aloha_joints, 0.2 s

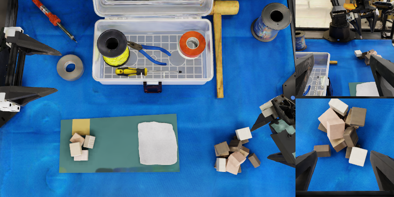R joints 31 -38 56 1 42 -1, -124 -253 139, -25 43 -87, 86 50 0, 63. L joints -2 -57 71 -2 -14 0, -6 187 287, -2 -100 1, -100 2 3, 63. Camera -159 6 785, 20 1 -98, 1 -100 -1
[-0.030, -1.001, 1.232, -0.039, -0.242, 0.005, 0.99, 0.536, -0.665, 0.985, 0.010, 0.738, -0.010, 1.00]

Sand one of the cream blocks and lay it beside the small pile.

[-0.030, -1.001, 1.232, -0.039, -0.242, 0.005, 0.99, 0.556, -0.637, 0.953, 0.022, 0.767, -0.019, 1.00]
